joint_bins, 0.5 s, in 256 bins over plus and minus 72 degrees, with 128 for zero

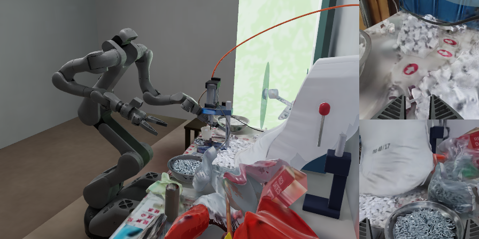R joints -128 4 7 -162 5 -17 6, 338 -257 238, 93 0 -37, 0 -100 -1, 119. L joints 52 6 15 -108 -39 38 59, 599 252 67, 71 36 -60, 46 -89 1, 31. Camera 989 -1727 877, -33 88 -34, 94 35 0

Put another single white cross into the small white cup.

128 128 128 128 128 128 128 253 125 128 127 135 129 125 124 67
